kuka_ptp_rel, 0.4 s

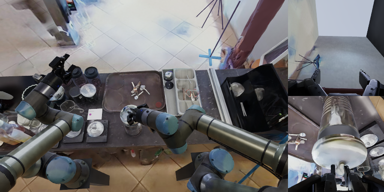R joints 134 -107 135 -164 -90 0, 254 46 274, 50 49 -71, -70 71 0, 19. L joints 71 -106 143 -217 -98 91, 471 331 441, 90 -43 0, 0 0 100, 75. Camera -103 1 1059, 50 -3 -87, -5 -100 0

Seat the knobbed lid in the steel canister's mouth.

R: PTP_REL {A1 -0.07, A2 0.82, A3 1.17, A4 -2.01, A5 0.05, A6 -0.05}
R: GRIP(0.1)
L: GRIP(74.9)
